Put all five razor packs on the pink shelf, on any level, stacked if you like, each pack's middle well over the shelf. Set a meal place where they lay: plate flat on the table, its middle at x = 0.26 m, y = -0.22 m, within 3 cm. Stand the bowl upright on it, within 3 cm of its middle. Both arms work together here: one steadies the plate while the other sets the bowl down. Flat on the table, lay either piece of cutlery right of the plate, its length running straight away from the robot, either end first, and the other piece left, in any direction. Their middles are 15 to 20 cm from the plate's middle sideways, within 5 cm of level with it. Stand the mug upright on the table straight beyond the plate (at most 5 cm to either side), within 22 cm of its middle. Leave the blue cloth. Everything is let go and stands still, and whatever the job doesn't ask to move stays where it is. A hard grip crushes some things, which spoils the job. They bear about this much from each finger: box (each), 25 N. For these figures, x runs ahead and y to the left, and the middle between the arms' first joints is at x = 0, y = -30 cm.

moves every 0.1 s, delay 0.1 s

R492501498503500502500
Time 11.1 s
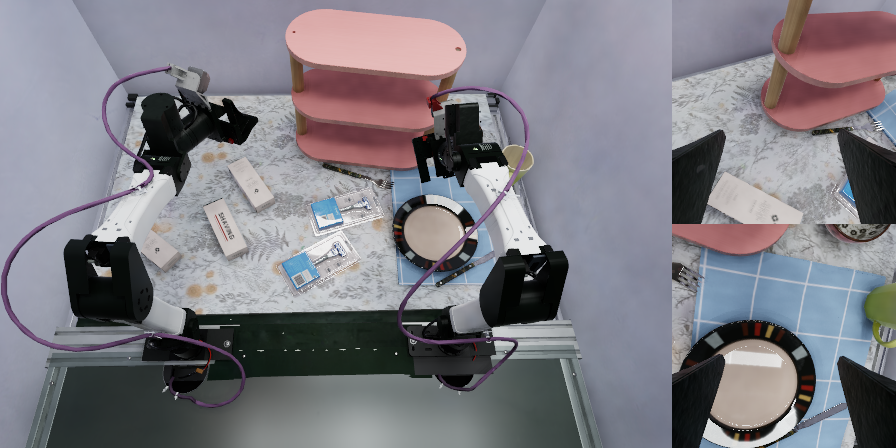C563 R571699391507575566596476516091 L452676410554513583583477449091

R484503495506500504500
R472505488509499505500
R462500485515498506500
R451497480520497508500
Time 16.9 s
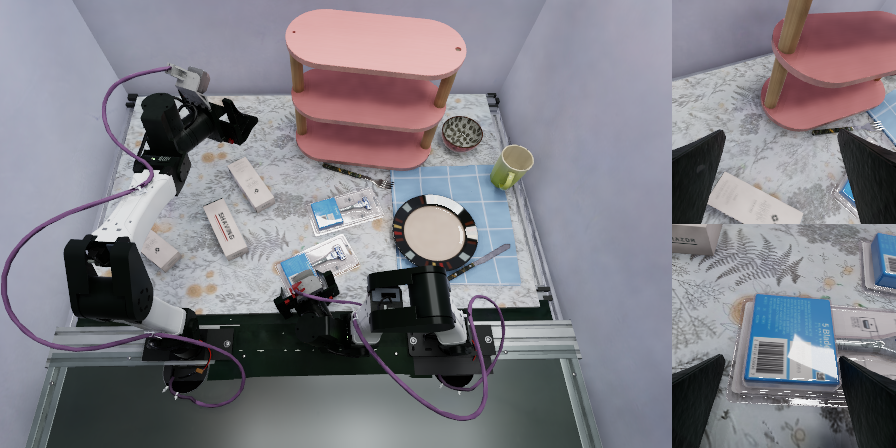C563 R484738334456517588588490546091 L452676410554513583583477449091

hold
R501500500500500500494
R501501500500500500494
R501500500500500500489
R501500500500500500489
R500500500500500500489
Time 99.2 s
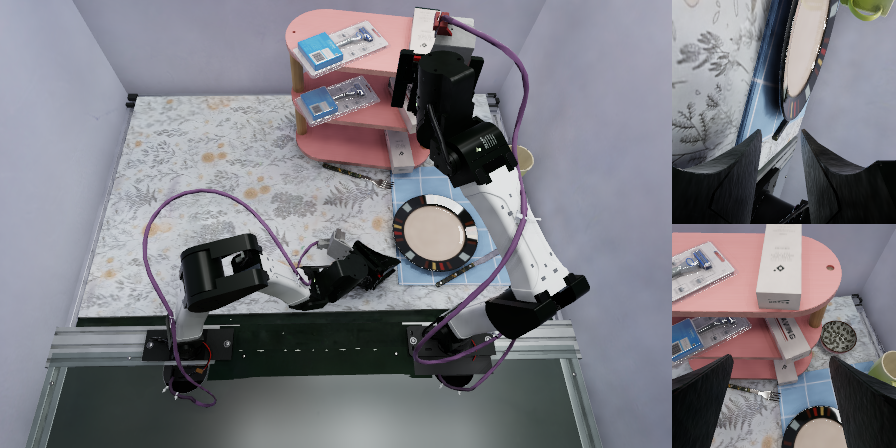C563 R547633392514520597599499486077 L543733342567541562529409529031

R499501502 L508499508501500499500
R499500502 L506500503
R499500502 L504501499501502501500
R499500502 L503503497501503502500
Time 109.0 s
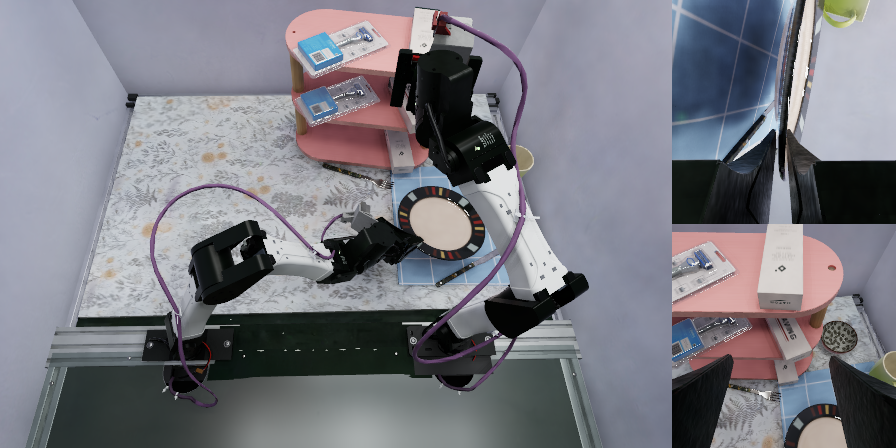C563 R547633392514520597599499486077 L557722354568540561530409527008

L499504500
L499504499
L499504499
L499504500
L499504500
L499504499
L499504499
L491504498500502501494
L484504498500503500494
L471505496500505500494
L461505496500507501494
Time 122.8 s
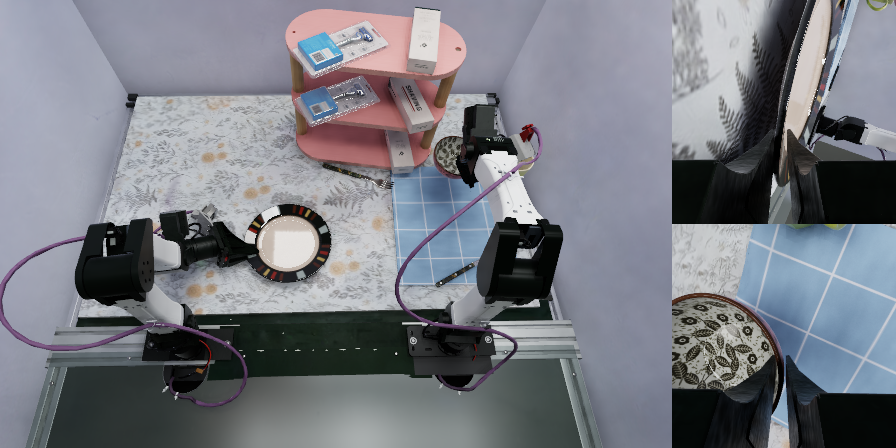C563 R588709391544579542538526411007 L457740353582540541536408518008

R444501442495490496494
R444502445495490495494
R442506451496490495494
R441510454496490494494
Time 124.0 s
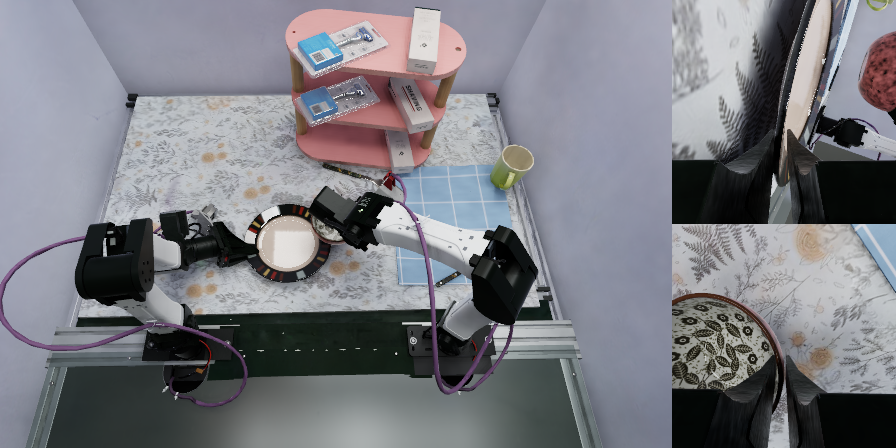C563 R517719357518581556578523442007 L457740353582540541536408518009

R440516504505491496494
R446514505505491496494
R462513505505493496494
R473513506505495496494
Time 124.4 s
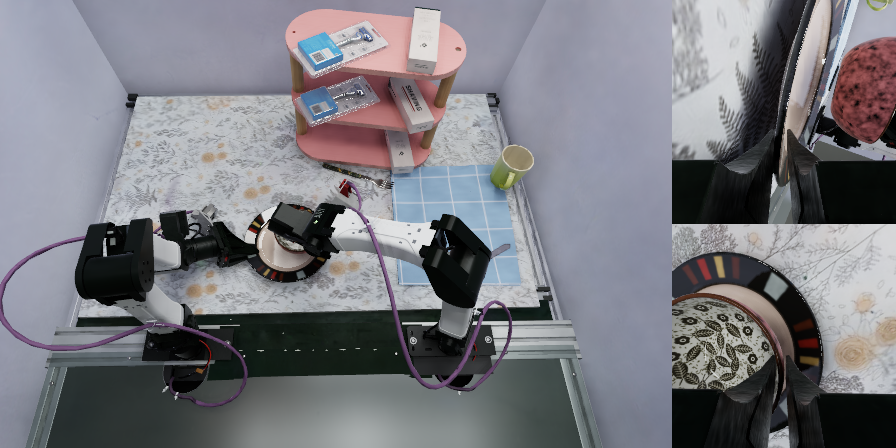C563 R496725355511581558584524451007 L457740353582540541536408518009

R490517506504497494494
R501521505503498492494
R506520505503499492494
R509520504503499491494
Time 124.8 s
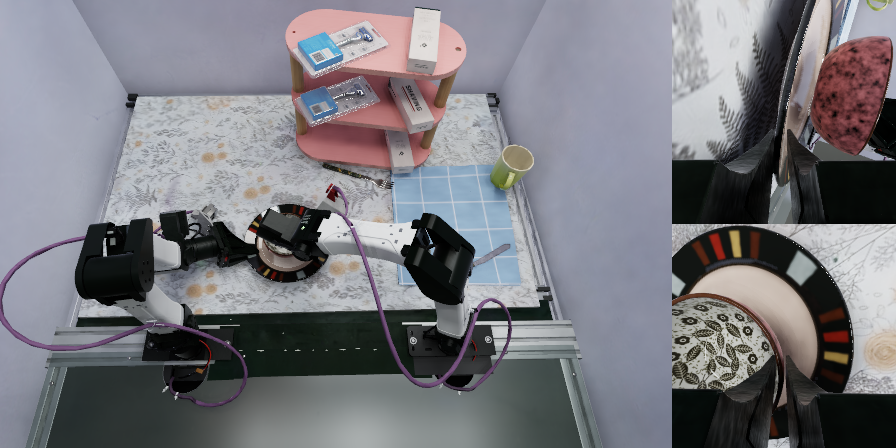C563 R490729355508580559585526454007 L457740353582540541536408518009

R509516503502499492494
R506511503501500494494
R504506503501500495494
R503505503501500496494
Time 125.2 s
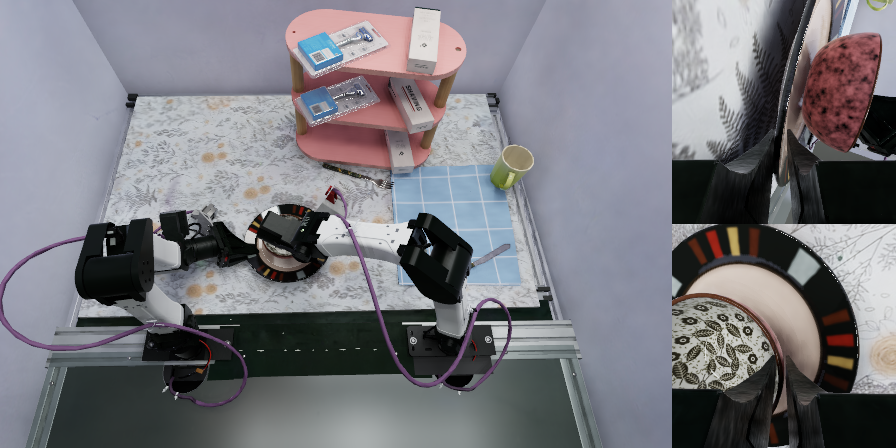C563 R489731355507580559584527454007 L457740353582540541536408518009

R504503502500500495530
R505500502500500495530
R506499502500500495526
R507498501500500494500
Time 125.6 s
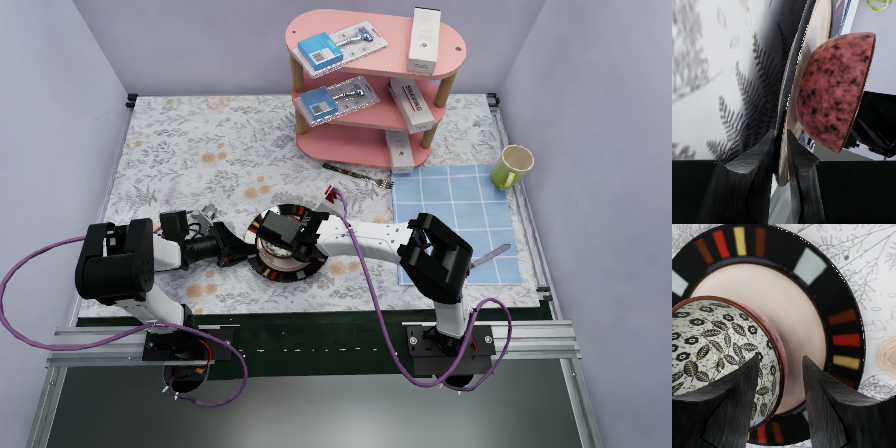C563 R488731356506580560584528454035 L457740353582540541536408518009

R507499500500499494500
R507499499500499493500
R509501499500499493500
R509501500499500493500
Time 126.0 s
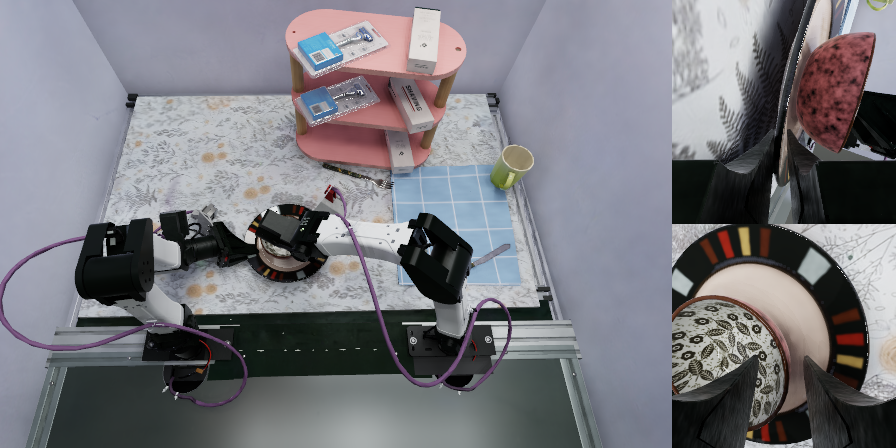C563 R488730356505580560584529454036 L457740353582540541536408518009

R510501500499500493500
R510501500499500493500
R510503498499499493500
R510505498499500493500
R509505499500500494500
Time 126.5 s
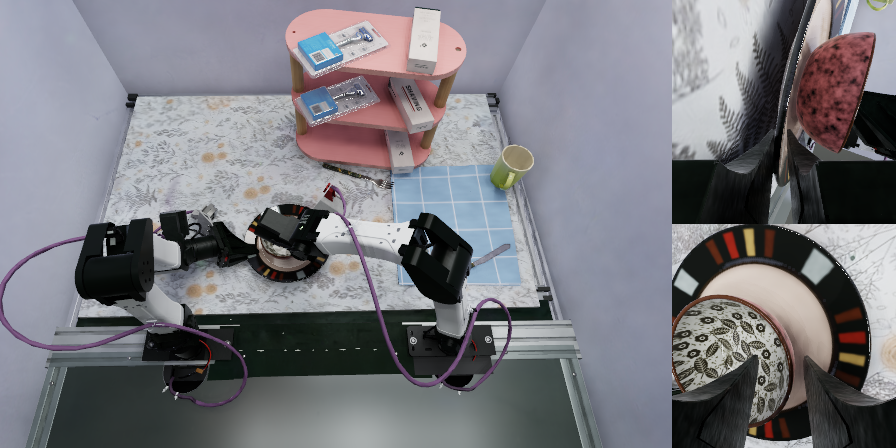C563 R488729356506580560584529454036 L457740353582540541536408518009

R506504500500500495500
R503504501500500497500
R501504501
R500503500
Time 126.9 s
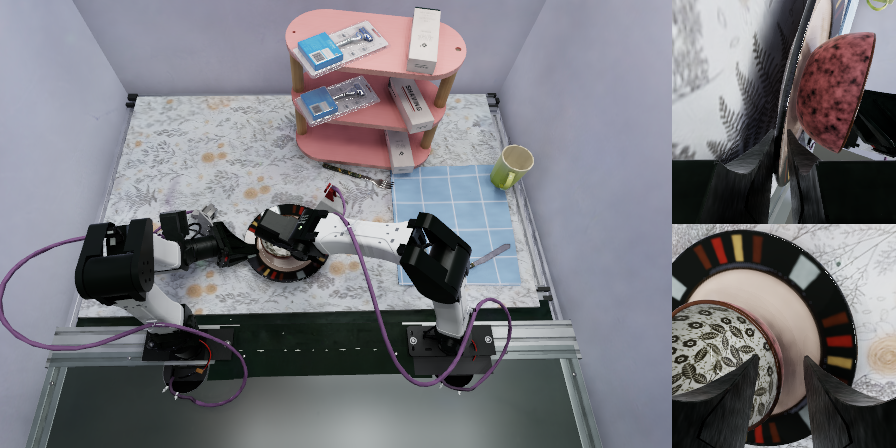C563 R490730356510579560585525453036 L457740353582540541536408518009

hold
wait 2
R502493499 L500499500500499501517
R505487497500499499500 L500498500500499501517
R507477496 L500495501501500500514
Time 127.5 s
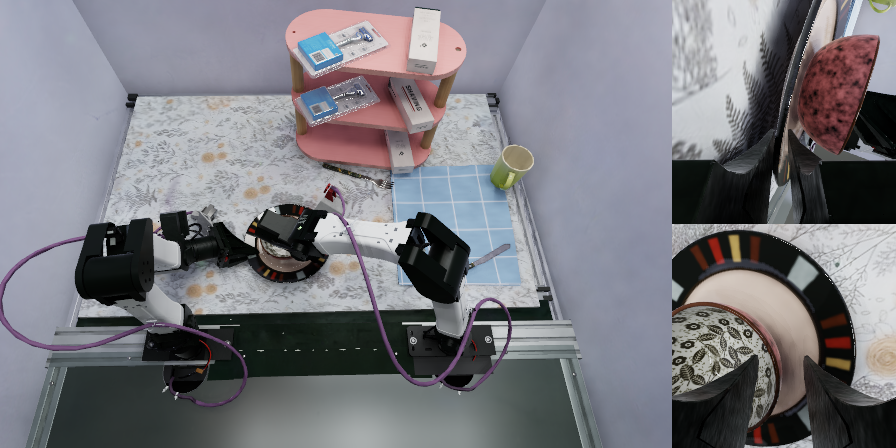C563 R490730356510579560585524454036 L457740353582541540536409520015

R507468496 L500496501503501501500
R510462497501501503500 L497494498503502501500
R513460497501502504500 L494491495504502500500
R526472495500505502500 L489489492505503500500
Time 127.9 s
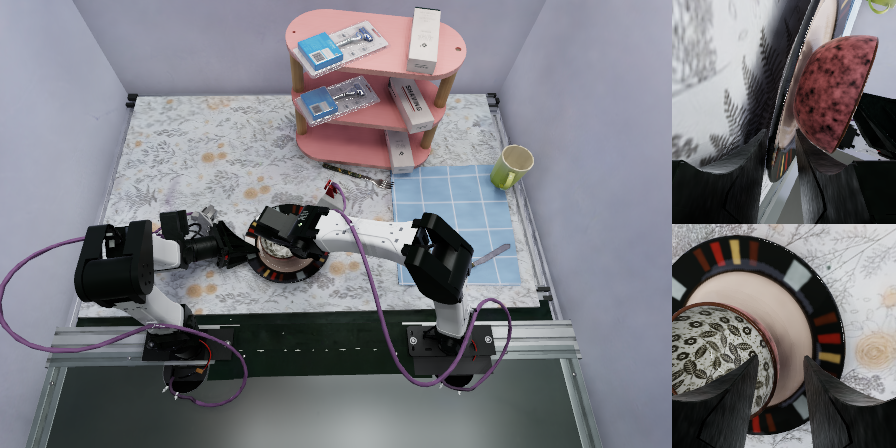C563 R492725355511580559586522454036 L457740352582542539536410523022

R536485494499507500500 L485487491506503499500
R553497493497510499500 L483484492507503498500
R568506491495512497500 L482480492508503498500
R579507488494513496500 L481472494510504497500
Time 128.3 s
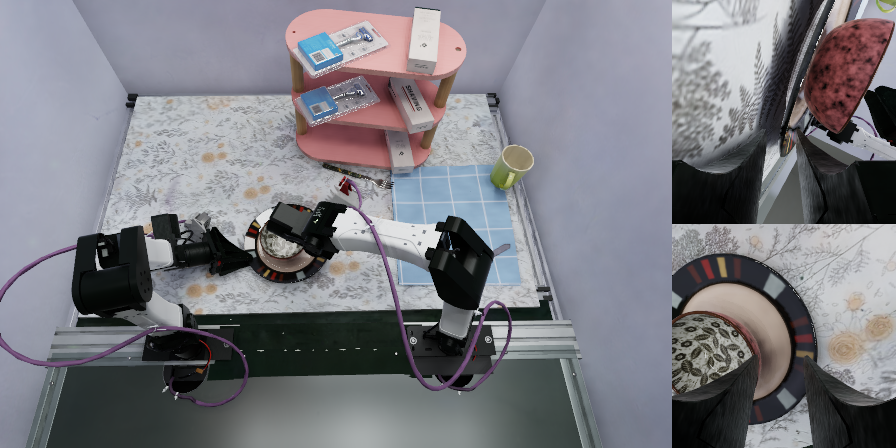C563 R502721354515580558584521450036 L452740347581546536536412531023

R582507486493513497500 L481463496512504497500
R585508484493512497500 L480455499515504496500
R586510482492510496500 L480450500517503495500
R583512481491509496500 L478451498515502495500
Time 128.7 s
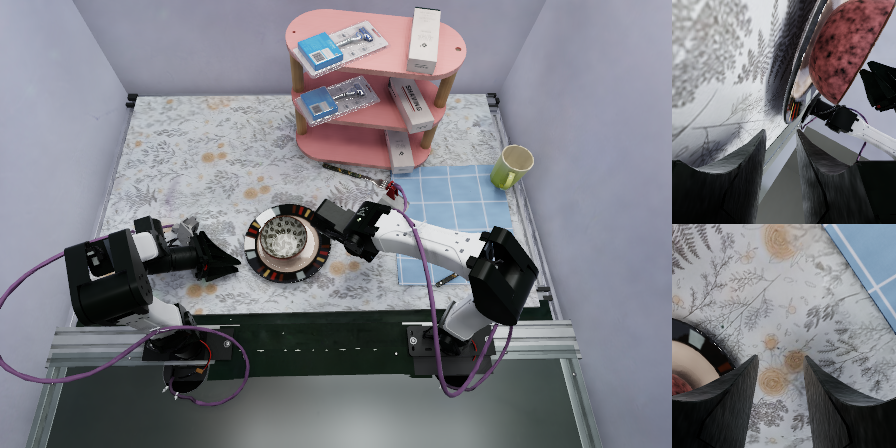C563 R528723352527581553577515438036 L446735342581549533538414535023

R580513482491509496500 L477453497514502495500
R577514484491508497500 L475455498513501495500
R576514486492508498500 L474459501513500496500
R575513487493508499500 L479468505514499497500
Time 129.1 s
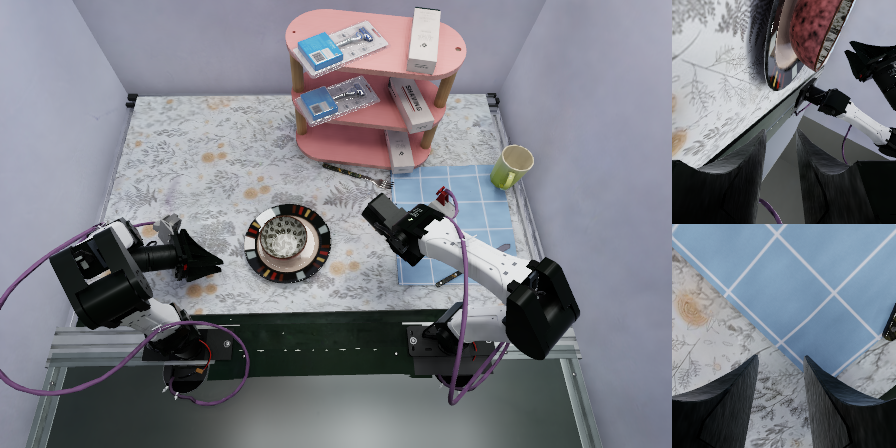C563 R555725350539581544568507427036 L438725338582547532536413534023

R573512489495509499500 L484476510516498499500
R566512491496508499500 L490486515517497501500
R560512492496506499500 L490492521518496502500
R546511495496503500500 L490495524518495503500
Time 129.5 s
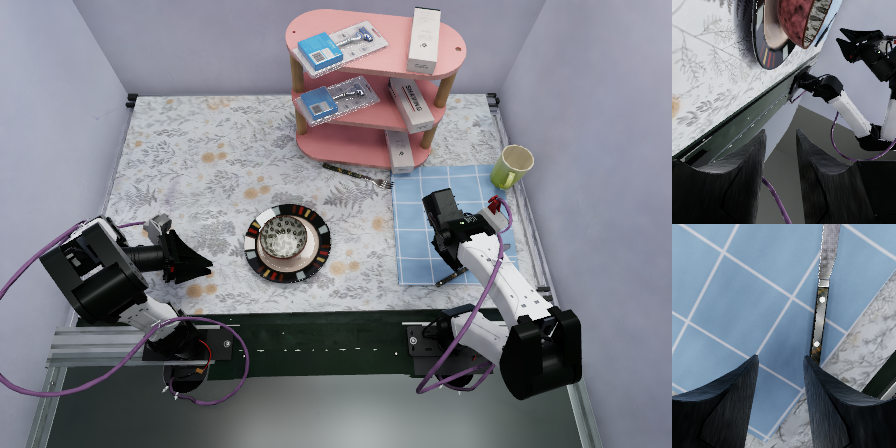C563 R582727346549581531553501415036 L435720335584544530535412532023

R536509498497500500500 L490495525518494503500
R520507502499497502500 L490495525517494502500
R511507504501496502500 L490495525516494502500
R502507505502496503500 L490495525516494502500
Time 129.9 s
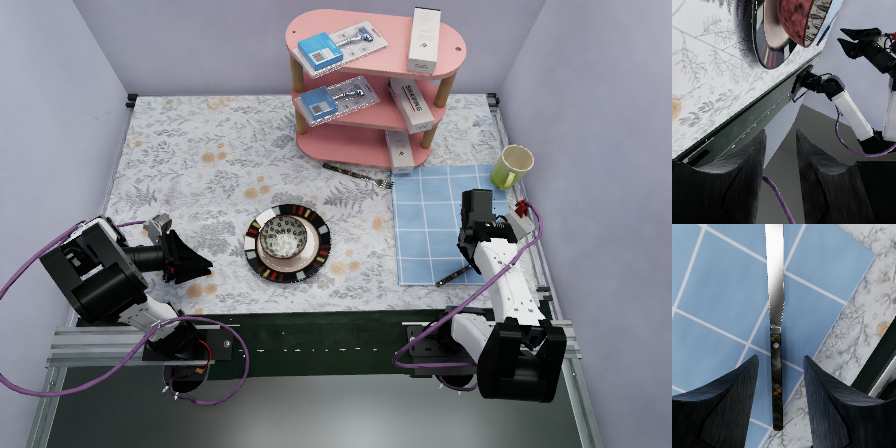C563 R595728343554581524547495412036 L435720334585544530536412530023

R497507505502496503500 L490494525516493502500
R495506505503497504500 L491494524515493502500
R495506504503498504500 L493494521514494501500
R495506504503499504500 L496493517512495500500
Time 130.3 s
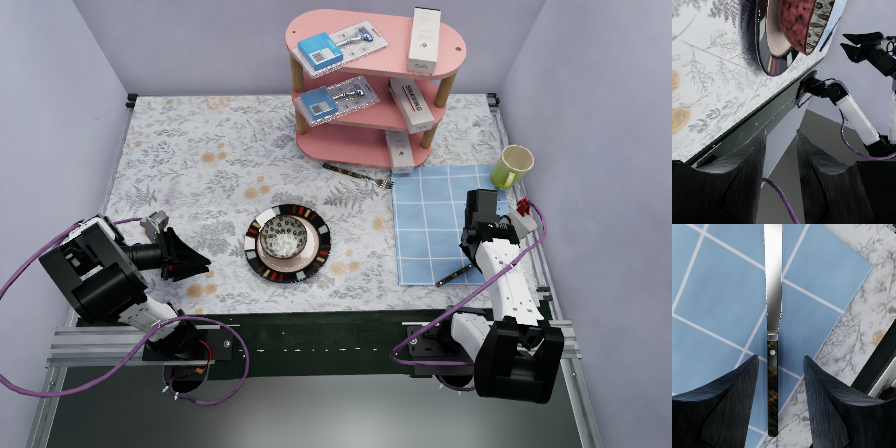C563 R597728344554581524549494413036 L433721337583545534538411526023

R495506503503499504500 L499493513508496498500
R495505503503499504500 L500494508505497498500
R497502503502500503500 L501496505503498498500
R498500503 L501497502
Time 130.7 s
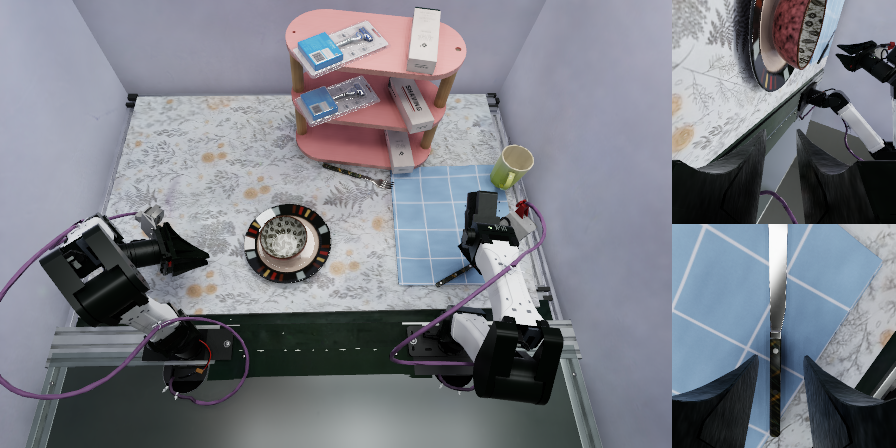C563 R596730344551582526550496413036 L432720340581542540537409520023

hold
hold
L501501498
L501501498
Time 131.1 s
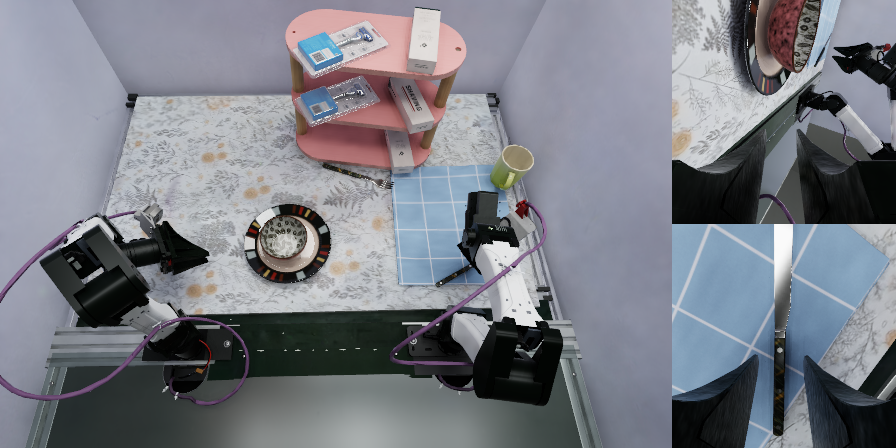C563 R595730345550582527550498414036 L432719341581541541536409518023

L501501498
L501501498
L501501498
L501501498
L501501498
L501501498
L501501498
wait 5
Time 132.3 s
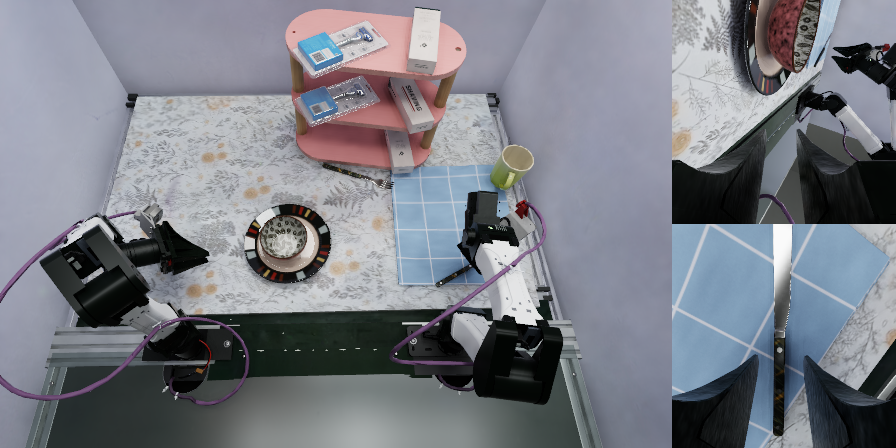C563 R595730345550583526550498413036 L432719341581541541536409519023

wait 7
R501507502502501500500
R501515505503502500500
R501524504503502500500
R501533501
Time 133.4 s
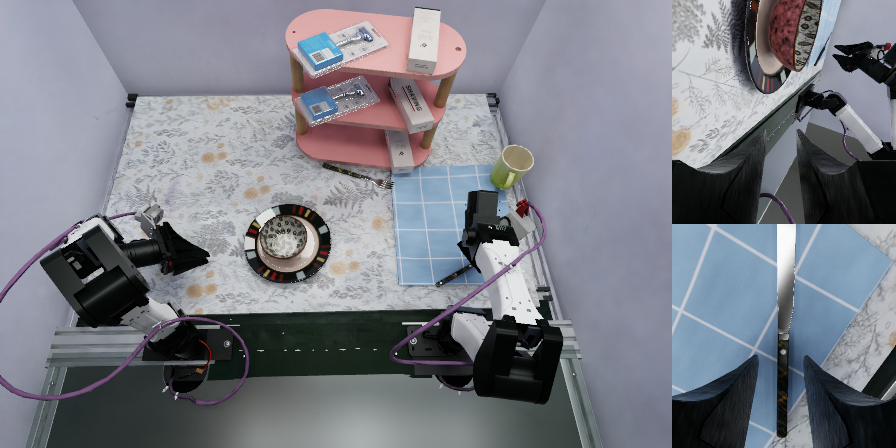C563 R595731346550582527549499413036 L433719341581541541536409519023

R500531498500501500500
R500524500
R501514502
R501508501502499499500
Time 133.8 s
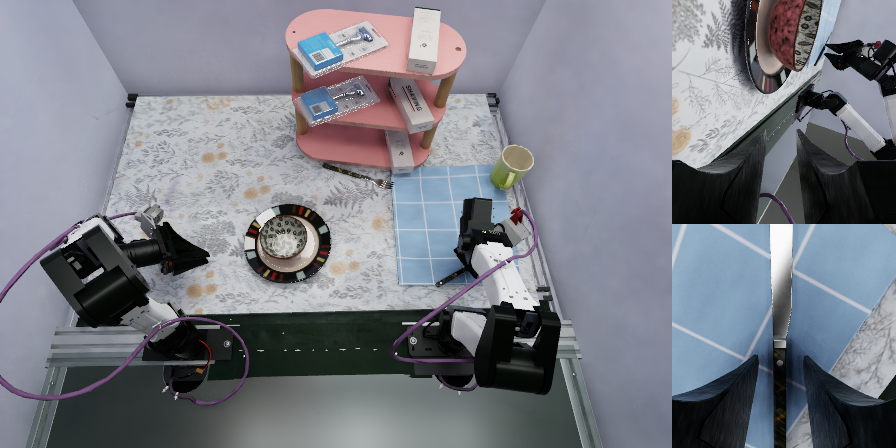C563 R595738345550583525548498413036 L433719341582541541536409519023

R501506500
R500506498
R500506497
R500507497
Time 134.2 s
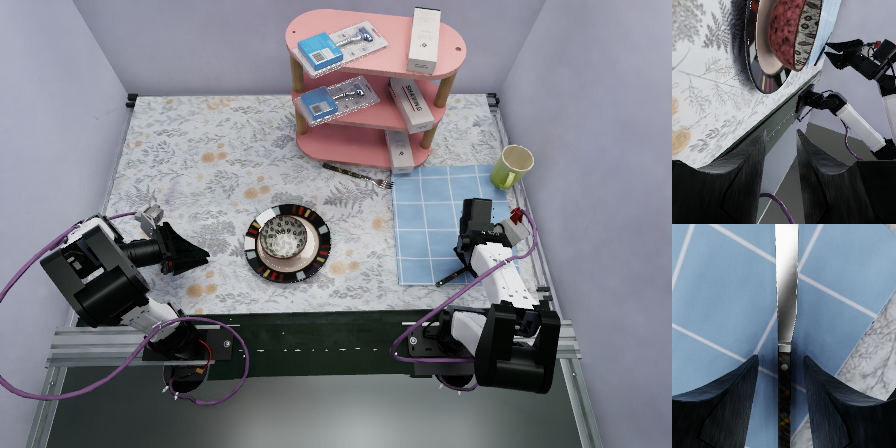C563 R595738346550582527548499412036 L433719341582541541536409519023

R500505497499499499464
R501503499500499499464
R501500500500499499477
R501500500500500499490
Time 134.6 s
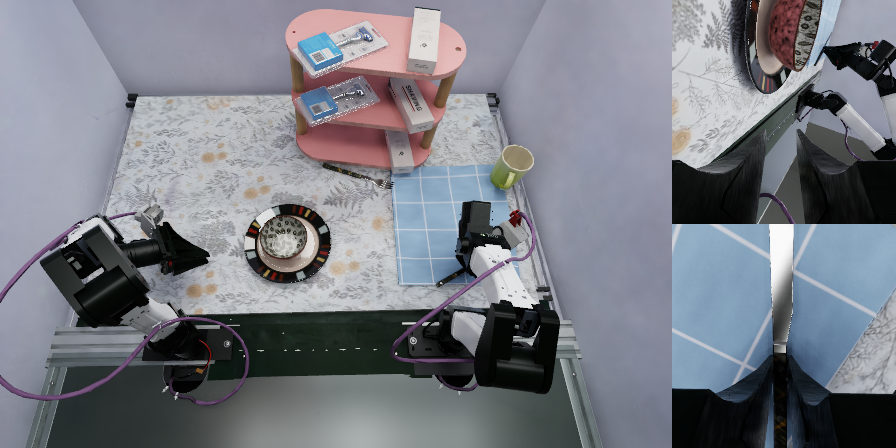C563 R595740345550582526548498413011 L433719341582541541536409519023

R500500500500500500490
R501500500500500500490
R501494499
R500488499
R499478500
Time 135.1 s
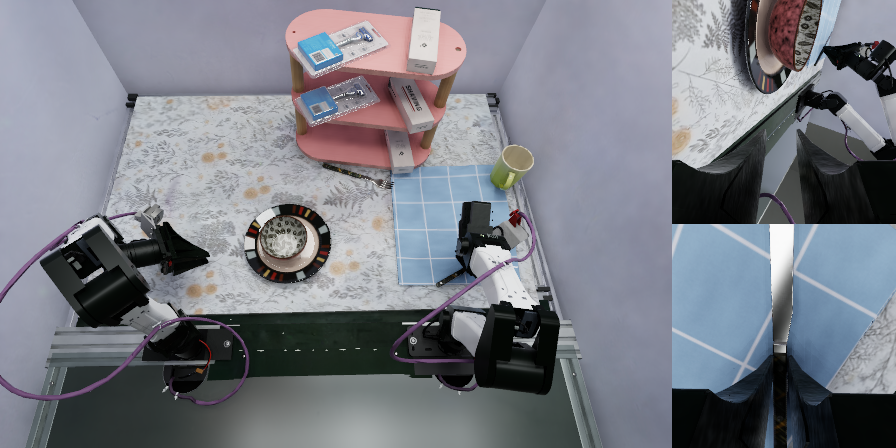C563 R595740345550582527549499413011 L433719341582541541536409519023

R500470500
R500466502
R500467500
R499479497
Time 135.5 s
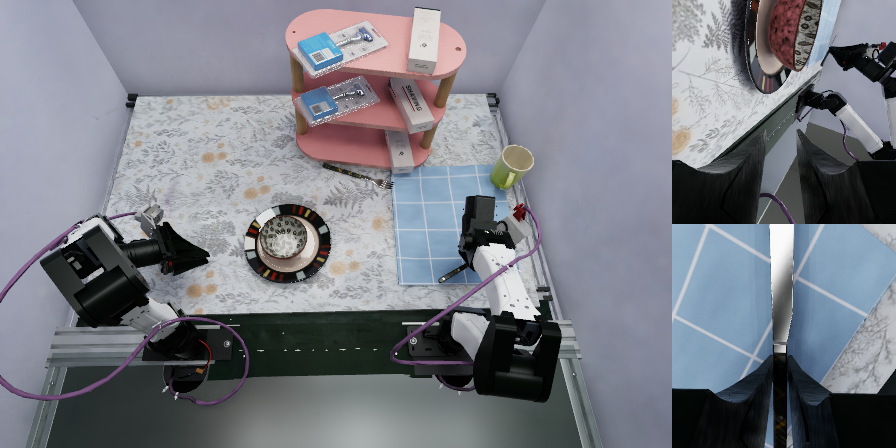C563 R595733346551581529549500413011 L433719341582541541536409519023

R499488495
R499493496
R499493498
R499492500
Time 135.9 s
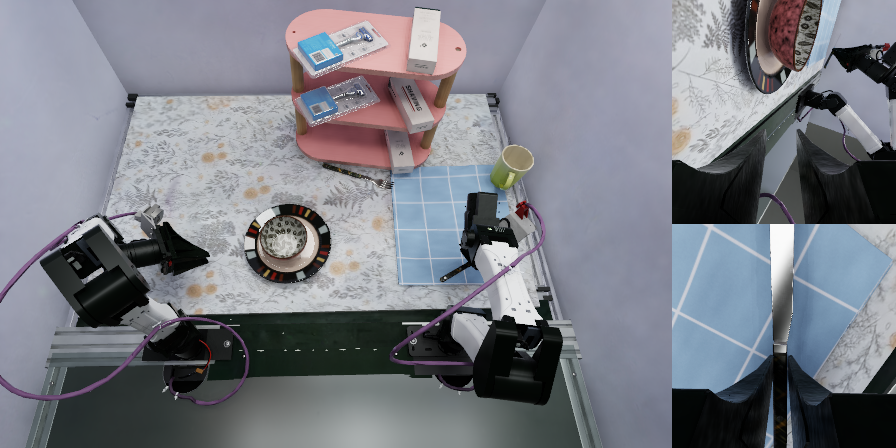C563 R595731345550582527549499413011 L433719341582541541536409519023

R499492500
R500493501
R500495501
R499498500
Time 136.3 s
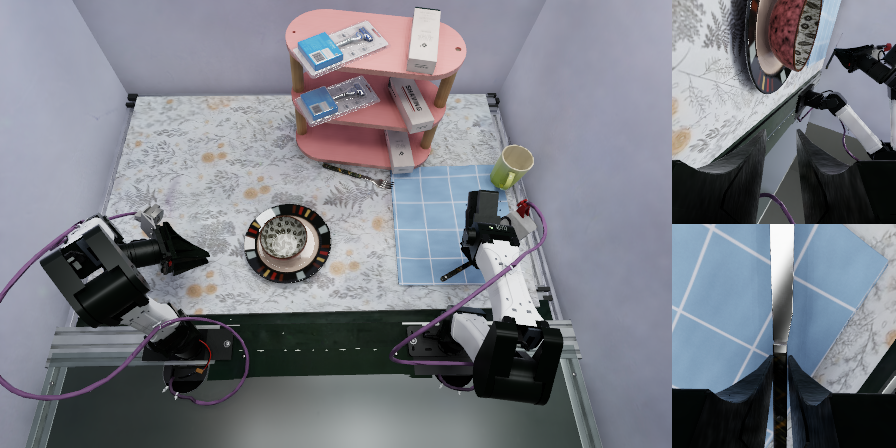C563 R595729345550582527549498413011 L433719341582541541536409519023

hold
hold
hold
hold
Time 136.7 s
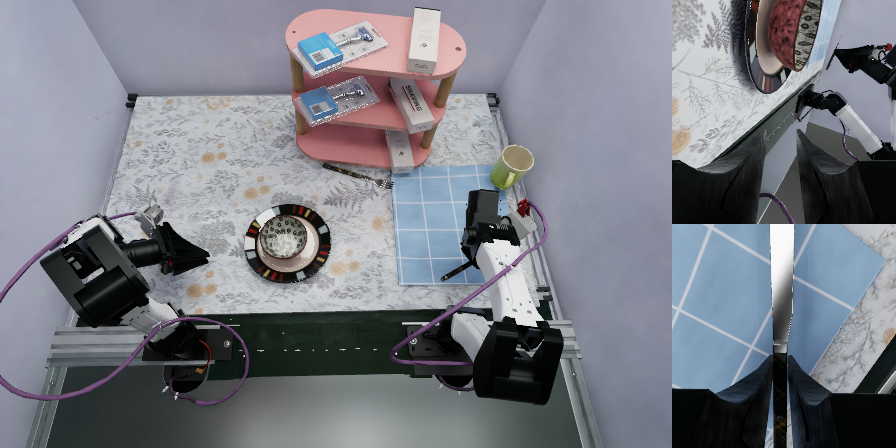C563 R595729345550582526549498413011 L433719341582541541536409519023

hold
R492497502501498500490
R483495503501496500490
R468491506501489499490
R459488508501485499490
R446487511501479499490
R437488513500475499490
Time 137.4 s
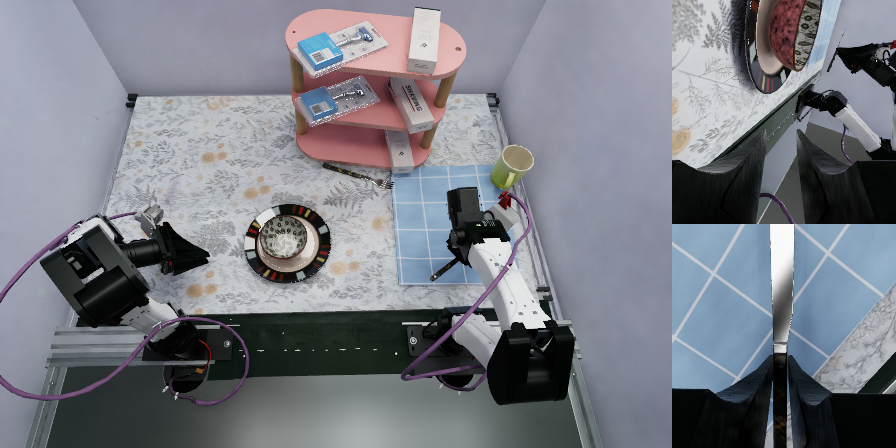C563 R584726348545582536563499422011 L433719341582541541536409519023

R427492517501471499490
R422496519501470499490
R420503519501468499490
R418507521502466500490
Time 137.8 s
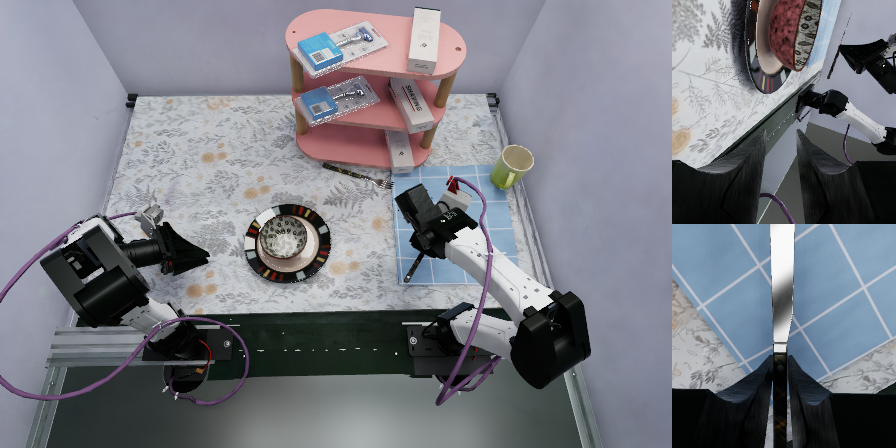C563 R560723352530582549586498449011 L433719341582541541536409519023

R419516521503467501490
R420522519502467502490
R426524517502470503490
R431522516502473504490
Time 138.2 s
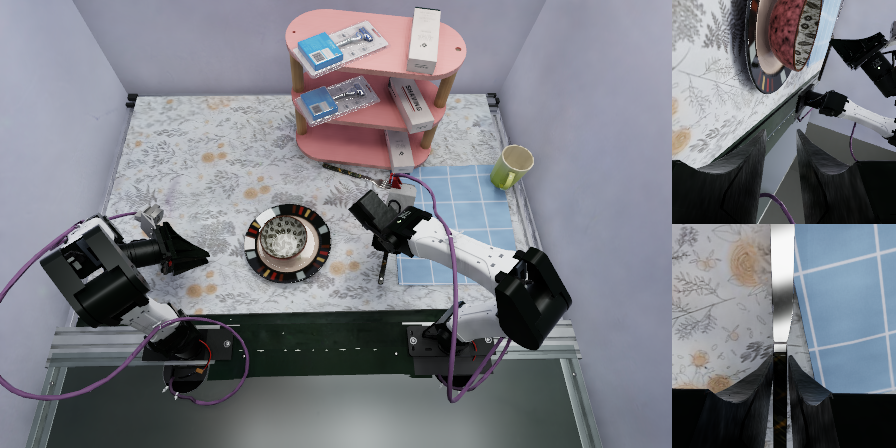C563 R537728356515582556598496480011 L433719341582541541536409519023

R444517515502479505490
R453515513502483505490
R471518507501488504490
R483523501500492503490
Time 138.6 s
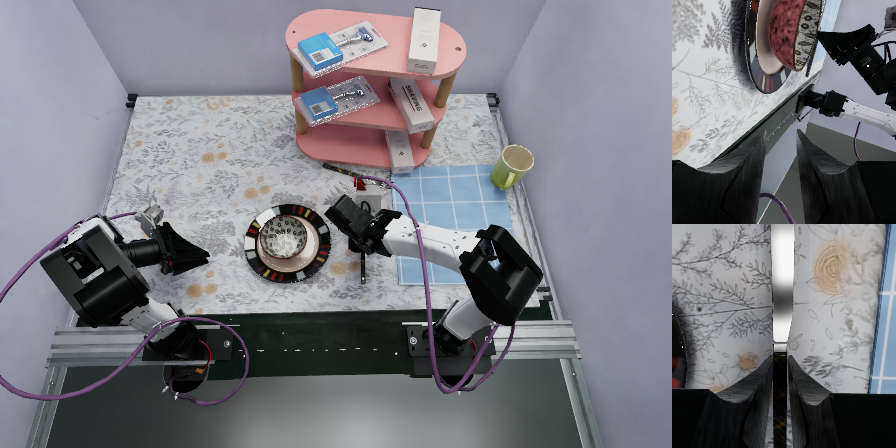C563 R523735359504582558600496499011 L433719341582541541536409519023

R491522498499495502490
R497524495498496501490
R499518495498498500490
R500511497498499501490
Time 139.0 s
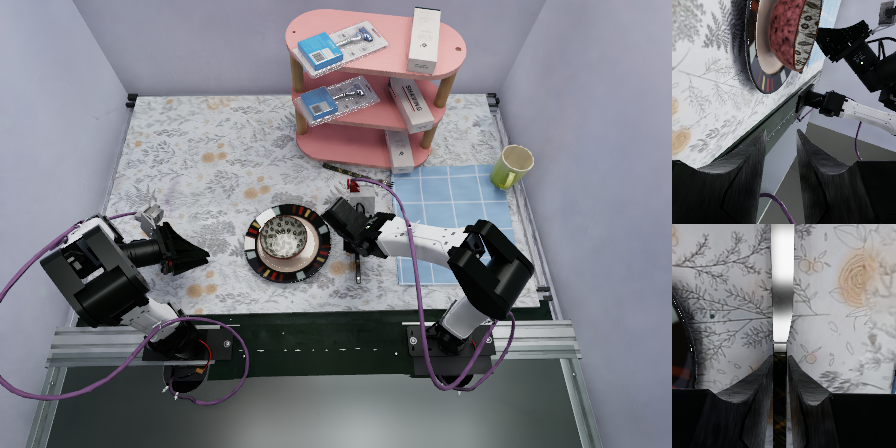C563 R520739360501581558600498502011 L433719341582541541536409519023

R499507497
R499507497
R499507496
R499507496
R499507496
R499507496
R500507496
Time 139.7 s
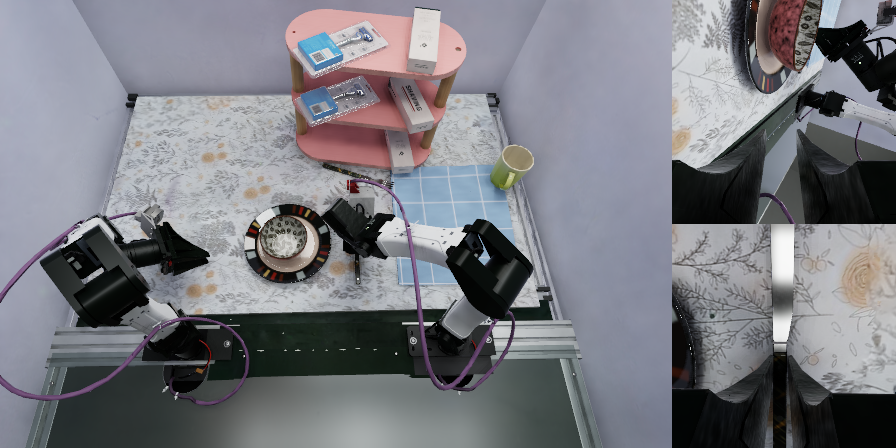C563 R520739360500581558600499502011 L433719341582541541536409519023

R501506497
R501504498
hold
hold
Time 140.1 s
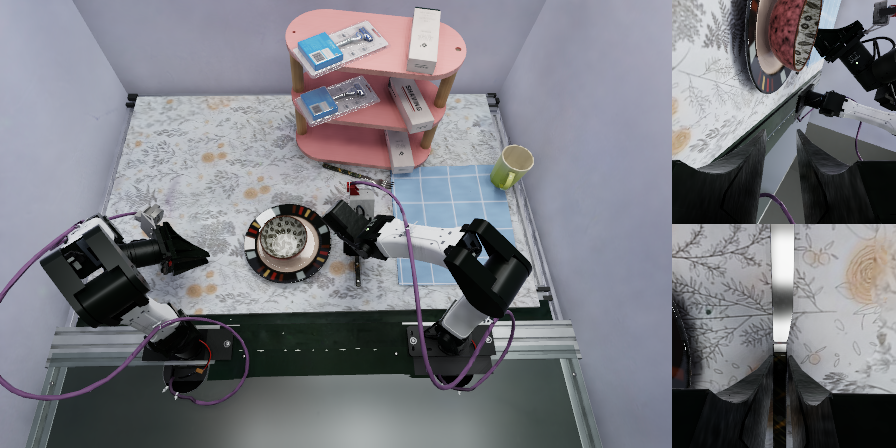C563 R520741359499582557600499503011 L433719341582541541536409519023

hold
R501500500500500500532
R501499500500500500532
R501499500500500500528
hold
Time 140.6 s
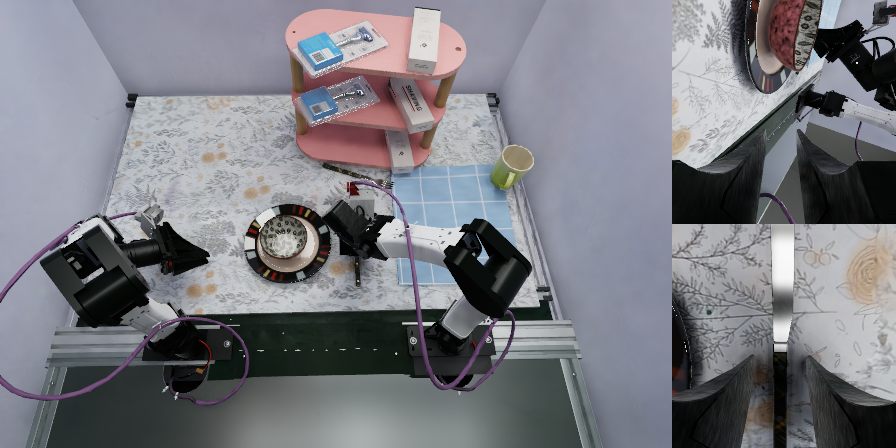C563 R520741359499582557600499503041 L433719341582541541536409519023

R501489498500500499500
R502479497499499498500
R503466499
R501454503501499500500
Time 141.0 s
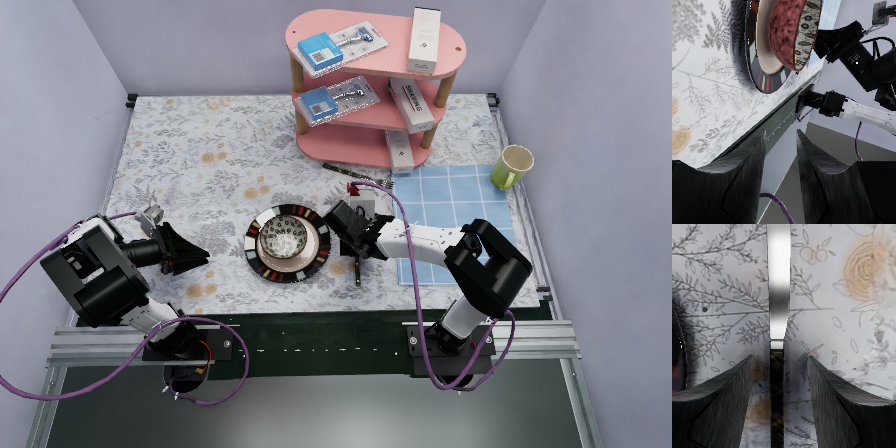C563 R521740359500583556600497503042 L433719341582541541536409519023

R507454509502498501500
R516461510502497500500
R534470515501496498500
R544472519501495497500
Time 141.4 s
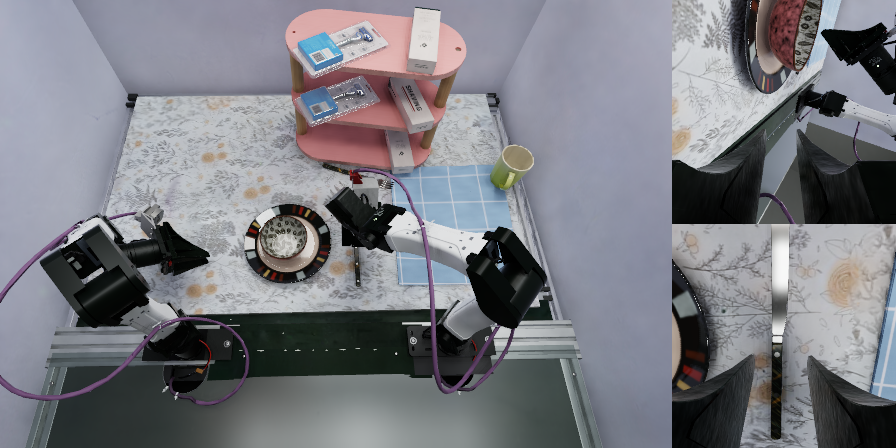C563 R522729361498581558600499504042 L433719341582541541536409519023

R553466527504494498500
R558462531505493499500
R562462533506491498500
R562461536507490498500
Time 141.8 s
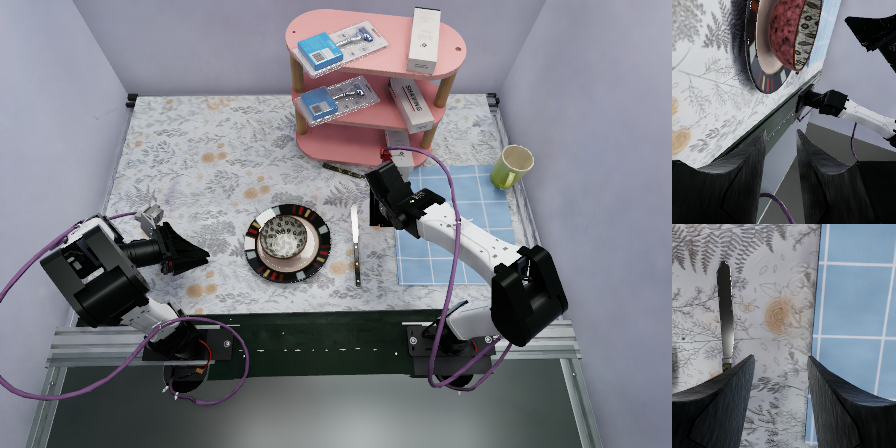C563 R540720371499579561600499503042 L433719341582541541536409519023

R561463539508488498500
R560461545510487499500
R561463547512487498500
R561467549512487498500
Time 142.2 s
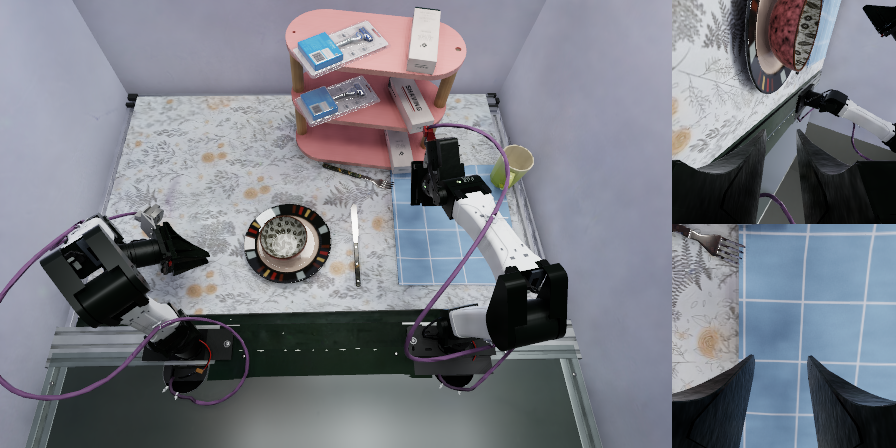C563 R563713382500577564600497504042 L433719341582541541536409519023

R561474549511487497500
R563476550511487497500
R565479549511489497500
R566482547511490497500
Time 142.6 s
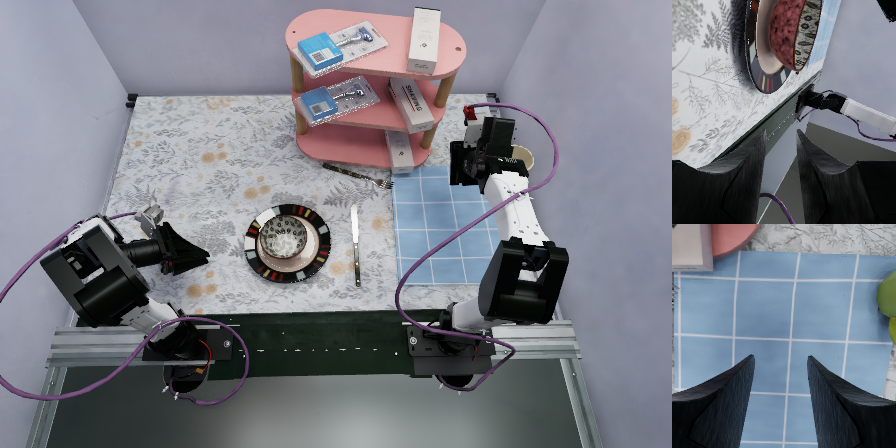C563 R586709394499574568600495507042 L433719341582541541536409519023

R562485543510491497500
R557488540509492497500
R545488533508493498500
R535488528507494498500
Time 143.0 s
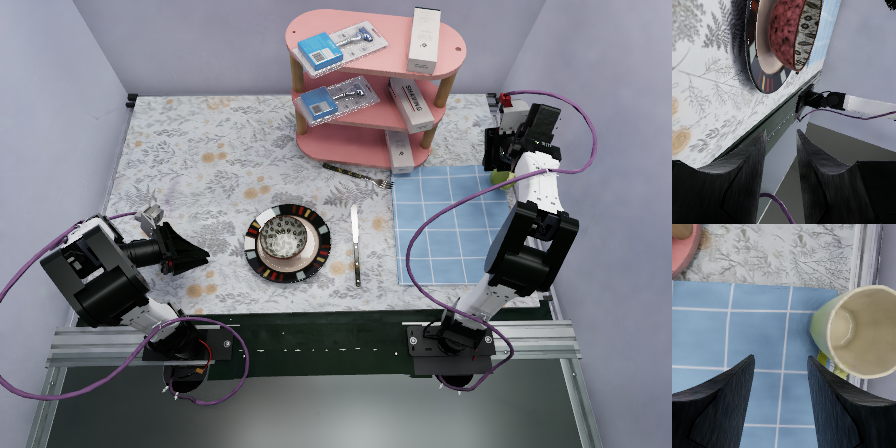C563 R608710405499571570599494509042 L433719341582541541536409519023

R522487521507494498500
R514485517506494499500
R506486512506495499500
R503485510505496500500
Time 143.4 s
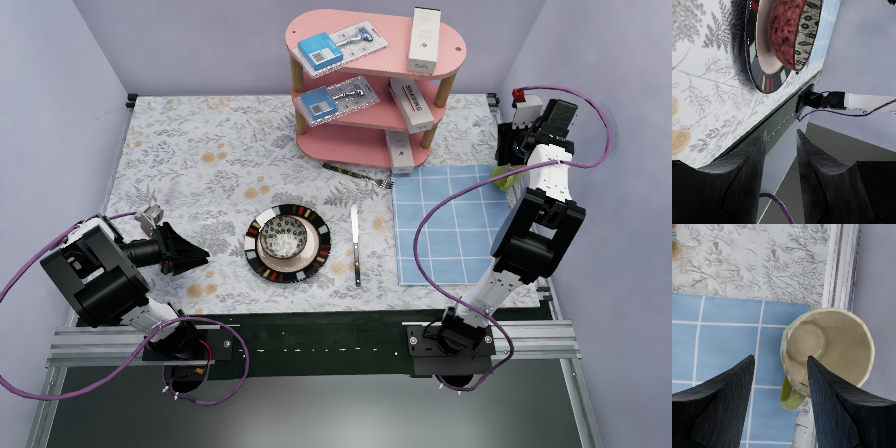C563 R615710410498570572599492511042 L433719341582541541536409519023

R501488507504497500500
R501488507504498500500
R501488507504498500500
R502488507504498500500
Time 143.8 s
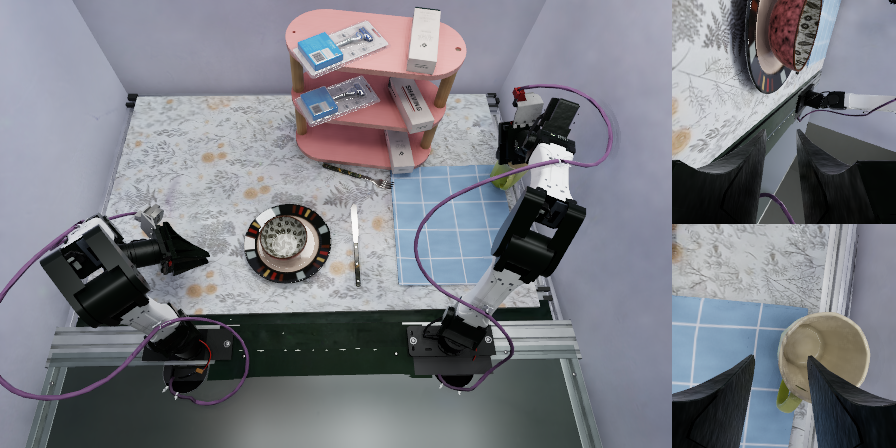C563 R615710410497569572599492512042 L433719341582541541536409519023

R502489507504498500500
R501493504503499500500
R501498502
hold
